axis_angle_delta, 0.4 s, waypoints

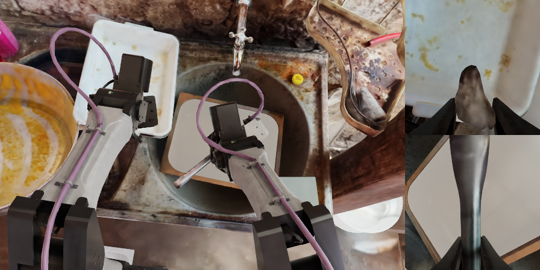R 343 -55 45, 38 4 -93, -69 -65 -31, 15. L 374 172 118, 34 17 -92, 25 -96 -9, 34. Camera 76 -10 851, 34 2 -94, 10 -100 1

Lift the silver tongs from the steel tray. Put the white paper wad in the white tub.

right position: 1.3 4.1 5.5; rotation: 0.51 -0.49 0.71 33.8; gripper: 0.0
left position: 10.2 0.3 -4.8; rotation: 0.09 -0.07 -0.99 13.8; gripper: 0.0
